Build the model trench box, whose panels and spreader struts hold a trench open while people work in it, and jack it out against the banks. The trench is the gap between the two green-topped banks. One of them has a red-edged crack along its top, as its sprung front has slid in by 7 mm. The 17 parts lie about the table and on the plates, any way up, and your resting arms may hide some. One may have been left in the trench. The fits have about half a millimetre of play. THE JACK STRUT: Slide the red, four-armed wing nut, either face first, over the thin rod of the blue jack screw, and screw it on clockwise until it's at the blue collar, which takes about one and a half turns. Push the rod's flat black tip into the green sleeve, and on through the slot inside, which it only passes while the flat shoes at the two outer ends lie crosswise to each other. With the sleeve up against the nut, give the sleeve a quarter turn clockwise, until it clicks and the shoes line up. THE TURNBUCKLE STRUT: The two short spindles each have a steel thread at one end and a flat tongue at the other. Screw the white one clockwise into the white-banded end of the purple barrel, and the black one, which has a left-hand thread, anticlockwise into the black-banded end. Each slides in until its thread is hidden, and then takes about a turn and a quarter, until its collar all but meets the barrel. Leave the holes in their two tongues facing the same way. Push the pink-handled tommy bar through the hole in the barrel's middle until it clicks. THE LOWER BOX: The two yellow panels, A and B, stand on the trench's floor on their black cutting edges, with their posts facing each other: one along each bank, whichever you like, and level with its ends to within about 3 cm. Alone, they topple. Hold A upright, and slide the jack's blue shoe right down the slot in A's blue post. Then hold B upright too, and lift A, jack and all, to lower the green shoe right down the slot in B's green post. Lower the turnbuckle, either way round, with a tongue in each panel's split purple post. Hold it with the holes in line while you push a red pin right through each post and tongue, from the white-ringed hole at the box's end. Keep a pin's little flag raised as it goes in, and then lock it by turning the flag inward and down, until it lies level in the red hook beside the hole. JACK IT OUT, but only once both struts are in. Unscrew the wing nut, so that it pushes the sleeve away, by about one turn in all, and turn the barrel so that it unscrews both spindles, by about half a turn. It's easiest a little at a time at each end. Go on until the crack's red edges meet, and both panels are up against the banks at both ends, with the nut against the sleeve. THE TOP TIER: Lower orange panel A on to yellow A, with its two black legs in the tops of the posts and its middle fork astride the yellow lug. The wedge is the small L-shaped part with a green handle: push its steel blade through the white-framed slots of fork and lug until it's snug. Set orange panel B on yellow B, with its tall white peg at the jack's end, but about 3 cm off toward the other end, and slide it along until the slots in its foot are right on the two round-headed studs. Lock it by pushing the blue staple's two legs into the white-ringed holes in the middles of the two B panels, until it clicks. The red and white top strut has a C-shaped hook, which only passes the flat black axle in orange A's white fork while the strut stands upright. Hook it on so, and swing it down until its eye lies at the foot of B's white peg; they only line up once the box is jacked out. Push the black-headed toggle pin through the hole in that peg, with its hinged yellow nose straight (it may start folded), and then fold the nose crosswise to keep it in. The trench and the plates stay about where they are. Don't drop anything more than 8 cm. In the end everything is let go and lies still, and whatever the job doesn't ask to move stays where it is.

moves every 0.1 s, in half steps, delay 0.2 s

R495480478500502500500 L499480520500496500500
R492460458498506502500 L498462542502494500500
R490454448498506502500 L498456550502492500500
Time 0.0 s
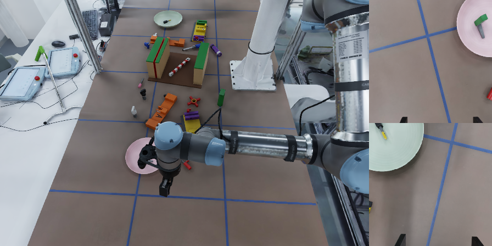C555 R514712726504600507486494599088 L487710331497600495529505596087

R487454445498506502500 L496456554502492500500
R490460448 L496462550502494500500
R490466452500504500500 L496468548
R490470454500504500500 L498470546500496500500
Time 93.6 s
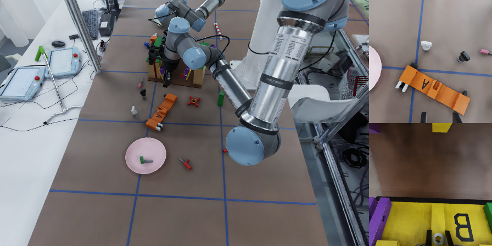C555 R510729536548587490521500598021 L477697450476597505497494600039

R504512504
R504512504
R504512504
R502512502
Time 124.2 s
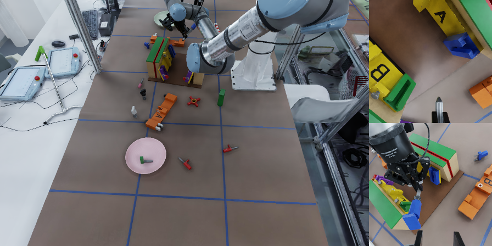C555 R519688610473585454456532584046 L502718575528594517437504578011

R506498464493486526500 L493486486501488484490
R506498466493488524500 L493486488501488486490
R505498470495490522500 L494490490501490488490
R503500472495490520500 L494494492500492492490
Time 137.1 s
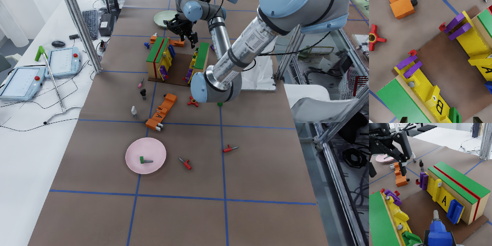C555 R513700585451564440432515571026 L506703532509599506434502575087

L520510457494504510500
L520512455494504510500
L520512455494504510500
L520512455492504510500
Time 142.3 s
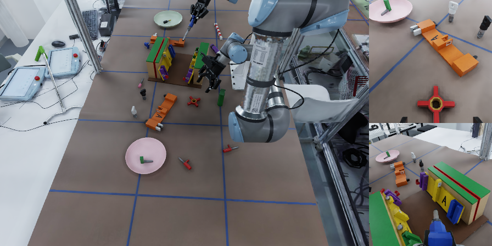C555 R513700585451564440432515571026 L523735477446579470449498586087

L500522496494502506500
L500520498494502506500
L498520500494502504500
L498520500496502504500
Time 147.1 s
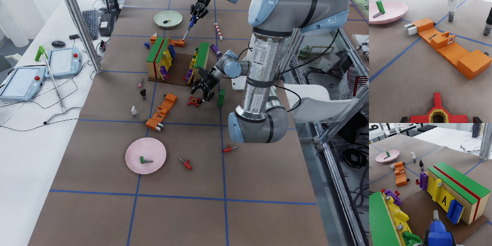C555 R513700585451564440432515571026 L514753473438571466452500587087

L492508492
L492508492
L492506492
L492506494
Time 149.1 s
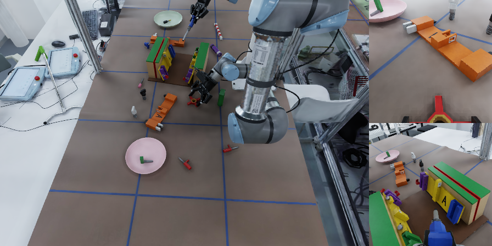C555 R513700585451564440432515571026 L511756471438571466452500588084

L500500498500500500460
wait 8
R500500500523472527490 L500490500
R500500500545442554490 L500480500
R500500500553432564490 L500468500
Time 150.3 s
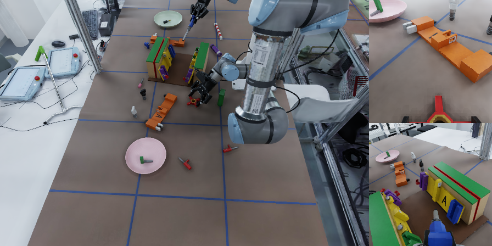C555 R513700585451564440432515571026 L511756471438571466452500588084

R500500498553430564490 L500458502
R500500498547436558490 L502454502
R500500500543442554490 L502450502
R500500498538450546490 L502454502
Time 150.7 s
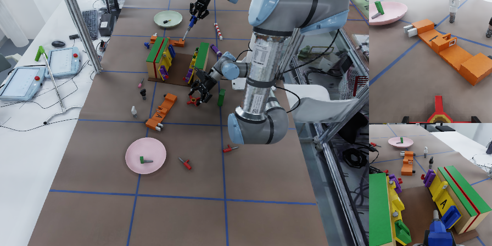C555 R513700585451564440417489555026 L511753470438571466452500588084

R500500498538448548490 L500454506504500500490
R500500500540446550490 L498454510510500500490
R500500500542444552490 L499452512516502499490
R502500500542444552490 L499454514518502499490
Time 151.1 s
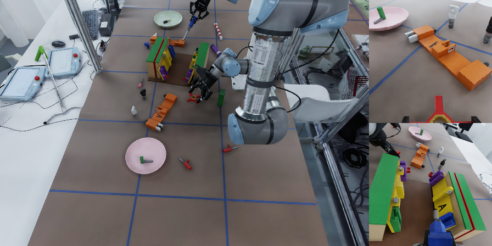C555 R513700585452564440413460528026 L511747471438571466452500588084

R502500500540446550490 L499454518520502499490
R502500502538450546490 L497454520522502499490
R500500502536452542490 L497454522522504499490
R500500502534454540490 L497454524524504497490
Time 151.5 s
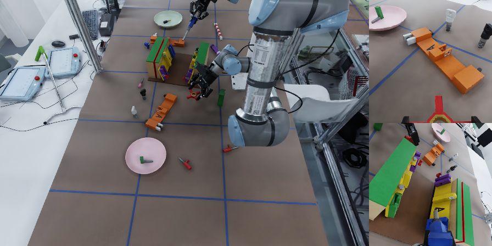C555 R513700585452564440421439499026 L511742472438573471452494588084

R500500500534456540490 L497452524524504497490
R500500502530462537490 L497458522520502497490
R500500502530462537490 L497458524522502497490
R500500502530460537490 L497460526522502497490
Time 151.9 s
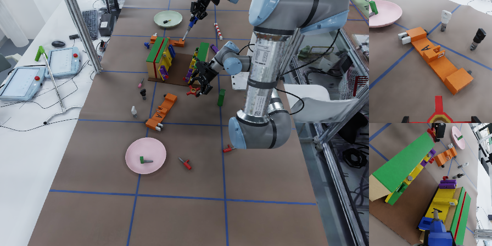C555 R513700585452564440435428475026 L510737474439576479453486587084

R502500500532458539490 L497458528522502497490
R502500500534456540490 L495458530524502497490
R502500500534456540490 L495458532524502497490
R502500502528462535490 L497464526520502497490
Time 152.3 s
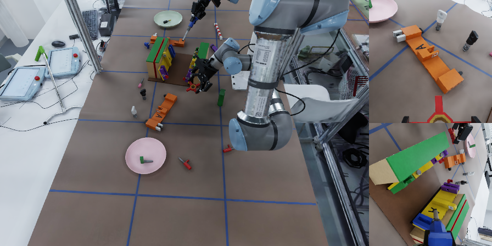C555 R512700585452564440452424456026 L510732477439578486454479586084

R500500502528462535490 L497466528520502497490
R500500502530462537490 L497466530522502497490
R500500502532458539490 L495464532522502495490
R500502502534456540490 L496462534524504495490
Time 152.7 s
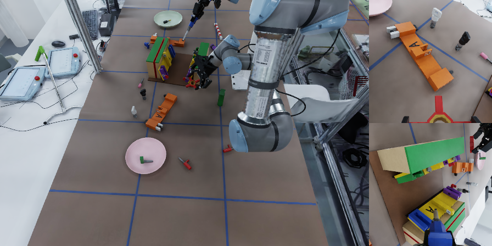C555 R513700585452564440473425440026 L510728481440580494454472584084

R500502502536454542490 L496462536524504495490
R500504502528464533490 L495470530520502495490
R500504502528464533490 L495470530520502495490
R500504502530462535490 L495470532520502495490
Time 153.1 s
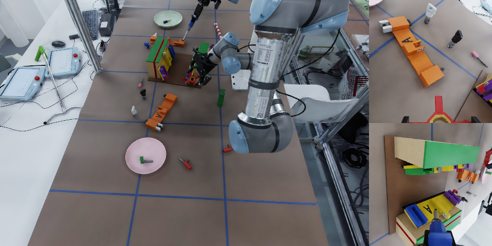C555 R513699585452564440494430429026 L509724484442581501454466582084

R500502502532458539490 L496470536522502495490
R500502502534456540490 L496468538524502495490
R500502502536454542490 L496466540526502493490
R500502504536454544490 L494468542526502493490
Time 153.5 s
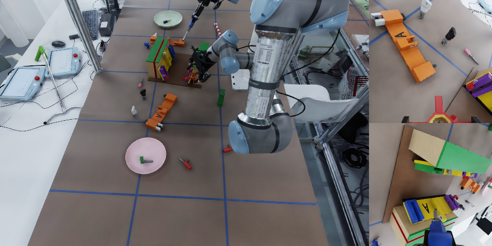C555 R513699585452565440519441421026 L508721488444582509454460579084

R500502504536452544490 L494468544526502493490
R498502504536452544490 L494468544526502491490
R500502502536452544490 L494470544526502491490
R500502502536452544490 L494472544526502491490
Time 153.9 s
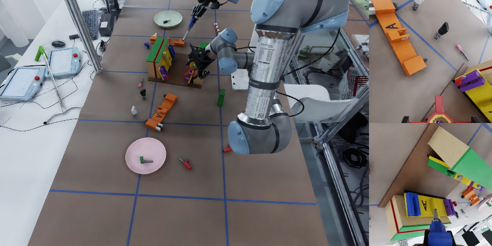C555 R513699585452565441541457420026 L508717492446582517454454576084

R500502502536452544490 L494472544526502491490
R500502502538452544490 L494474546526502491490
R498502504538452546490 L494474546524502491490
R498502504538452546490 L492474548524504491490
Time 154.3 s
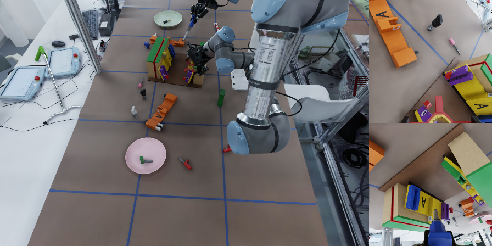C555 R513700585452565441563478425026 L507714497449582526452448571084

R498502504536454544490 L494476546524504491490
R498502504536452544490 L494476546524504491490
R498502504536452544490 L494478546524502489490
R498502502538450546490 L494478548526502489490
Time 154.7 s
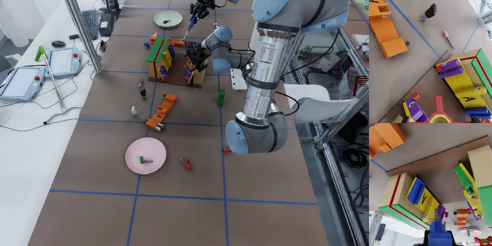C555 R513700585452565441580505440026 L506711503453581536451442565084

R500502502538450546490 L492478548526502489490
R500500502536454542490 L494480544524502489490
R500500502536452544490 L492480544524502489490
R498500502538452544490 L494480546523504487490
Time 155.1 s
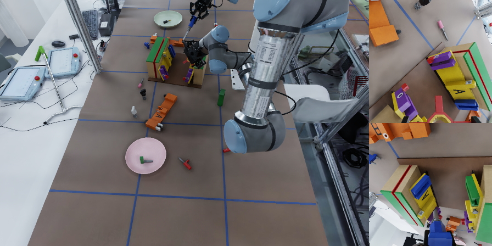C555 R513700585452565441587526458026 L505708508457579544449439560084

R500500500538450546490 L494480548523504487490
R500500500540448548490 L494480548525504487490
R500500500534454542490 L494482542521504487490
R498498500536452544490 L494482542521504487490
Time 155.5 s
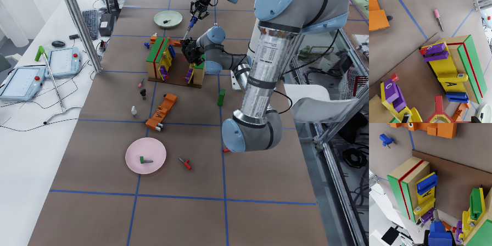C555 R513700585451565441586547481026 L505706513461576552447436555084

R498498500536450546490 L494482544523504487490
R498498500538448548490 L494482546523504485490
R500498500540444552490 L492482548525504485490
R500500500534456540490 L494484540521502487490
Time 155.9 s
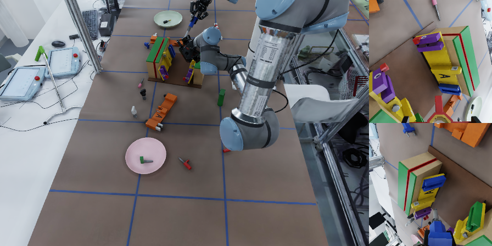C555 R513700585451565441575565510026 L504704519467572560444433549084

R500500500536454544490 L494484540521504485490
R498500500538450546490 L494484540523504485490
R498500500542446550490 L494482544525504483490
R500498498540444550490 L494482544523504483490
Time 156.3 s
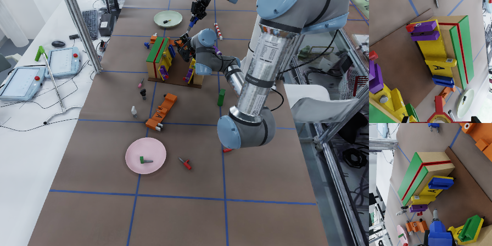C555 R513700585451564441559574532026 L503702523471569567441433544084

R500498500545440556490 L494482546525506481490
R500498500547436560490 L494482546527506479490
R500498500551432564490 L494480548529508479490
R498498500543442554490 L496484540525506481490
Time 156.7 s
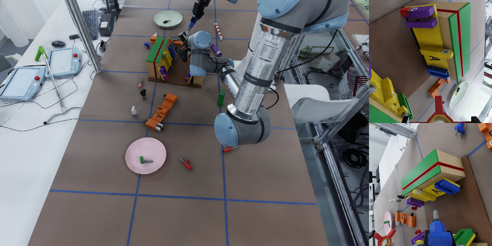C555 R513700585451564441529576559026 L502700529478563575436433538084

R500498498547436558490 L496482540527508479490
R500498498551430564490 L496480540529508477490
R500498498551430564490 L496480538527510477490
R500492496539440556490 L496478536529510475490
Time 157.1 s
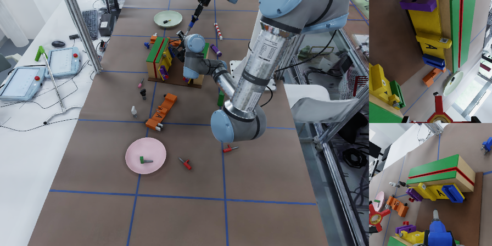C555 R513700585451564441493565576026 L502698533486556582431435532084

R502484492524452549490 L498478534529510475490
R505474488512460543490 L497482526521508481490
R509468484502462542490 L499488518515506487490
R513466479498464544490 L501492512508504492490
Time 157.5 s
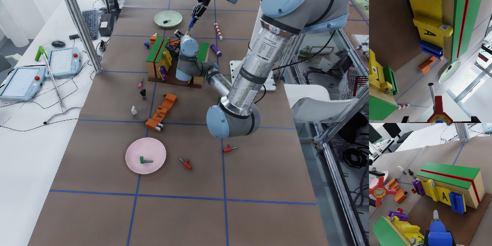C555 R513699585451562439459546579026 L501696538494546588426438527084

R515466477494464544490 L500494508504502496490
R513474481496474534490 L500496504
R513476479496474534490 L500496504
R515476477496476534490
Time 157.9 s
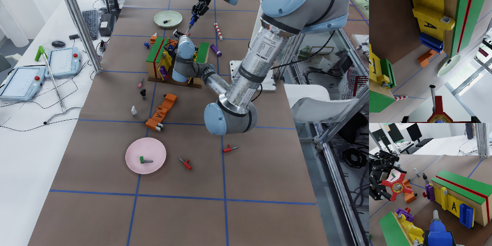C555 R514695582451553431440537571026 L501695539498543590424440526084

R513480479495480530490
R513480477495480532490
R513482477495482530490
R511482475495482530490
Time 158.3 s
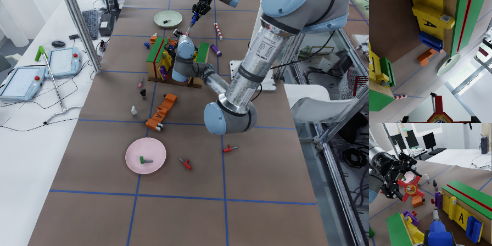C555 R516692580451545425429529564026 L501695540498542591424441526084

R509486480495486524490
R507488482495486524490
R507490482495488522490
R507492482497488522490
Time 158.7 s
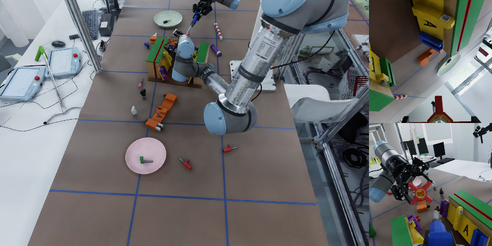C555 R517690577452538421421521558026 L501695540498542591424441526084

R507492482497488522490
R505494484497490520490
R503494484497492518490
R503494486497492518490
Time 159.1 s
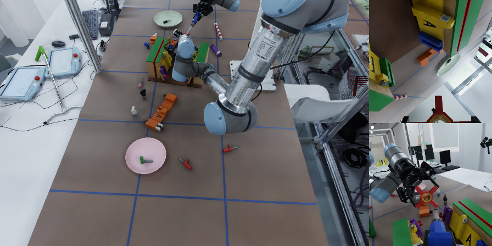C555 R518689575453532418417514554026 L501695540498542591424441526084

R501494486497492516490
R501496488497494516490
R501496488499494514490
R502498490499494514490
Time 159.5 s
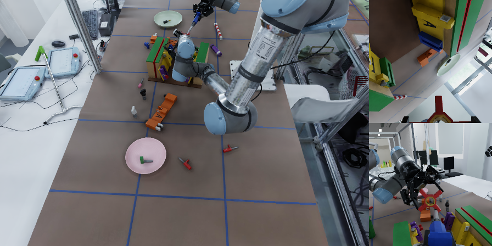C555 R518688573453528416414509551026 L501695540498542591424441526084

R502498490499494512490
R502498490498496510490
R502498492498496508490
R502498492498496508490
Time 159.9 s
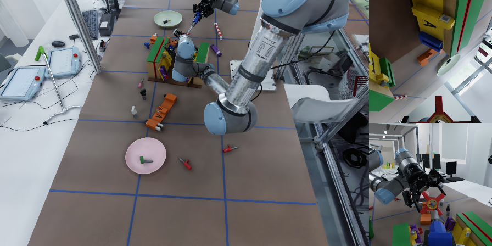C555 R518687572454524415413504548026 L501695539498542591424441526084

R500498492498496508490
R500498492498496510490
R500500492498496510490
R500500492498496510490
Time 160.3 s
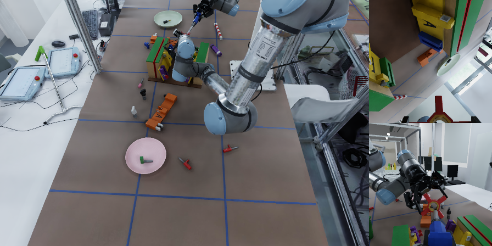C555 R518687571454522414412501547026 L501695539498542591424441526084

R500500492498496510490
R500498492498496510490
R500498492498498508490
R500500494498498506490
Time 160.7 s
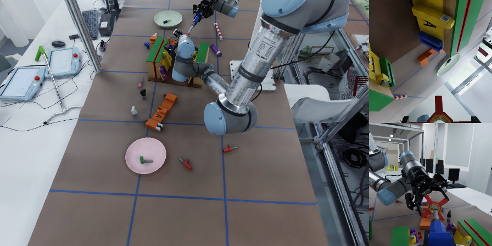C555 R518687570455520413411498546026 L501695539498542591424441526084

hold
hold
hold
hold
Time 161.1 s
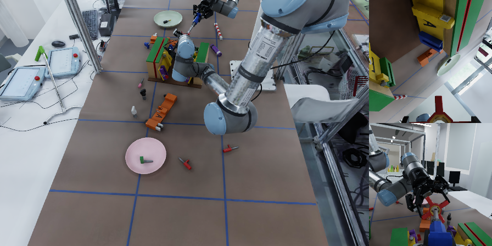C555 R518686569455518412411496545026 L501695540498542591424441526084

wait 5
R498500498
R496502498498498500490
R496502496
R494502496
R494502498496498500490
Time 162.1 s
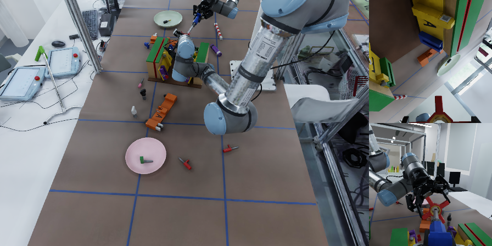C555 R518687569455517412411495544026 L501695540498542591424441526084

R494502496
R494502496
R496502496
R496500496
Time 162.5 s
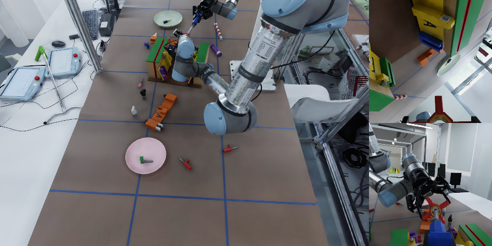C555 R518687568456516412410496544026 L501695540498542591424441526084

R496500494
R496500494
R496500494
R496502494
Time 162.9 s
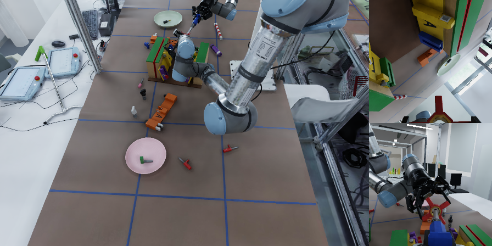C555 R517687568456516411410496544026 L501695540498542591424441526084

R496502496
R496502494
R496502494
R496502494
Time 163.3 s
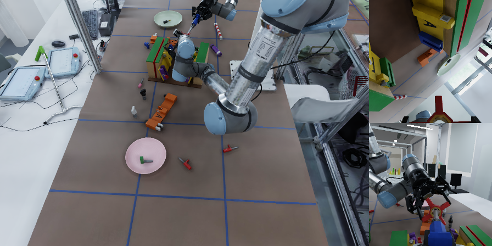C555 R517687567456515411410496544026 L501695540498542591424441526084

R496502494
R496502494
R496502496
R496500496
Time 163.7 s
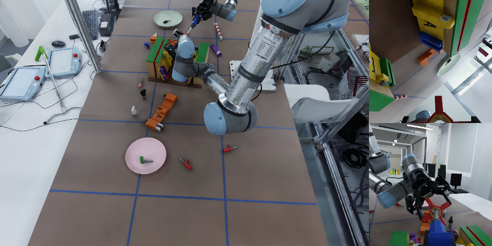C555 R516688566456515411410496544026 L501695540498542591424441526084

R496500496
R496502494
R496502494
R496502492
